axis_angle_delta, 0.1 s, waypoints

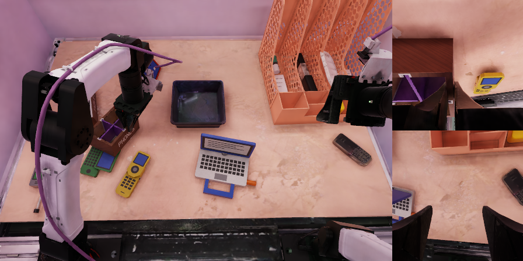R 281 -321 209, 60 10 -79, -1 -99 -13, 68. L 346 212 58, -18 9 -98, -45 -89 0, 8. Camera -24 18 701, 48 -1 -88, -1 -100 0

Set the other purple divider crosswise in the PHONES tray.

right position: -0.1 -0.1 -0.1; rotation: -0.27 0.53 -0.80 0.7; gripper: 6.8
left position: -0.9 0.3 2.1; rotation: -0.21 0.53 0.82 0.6; gripper: 0.0
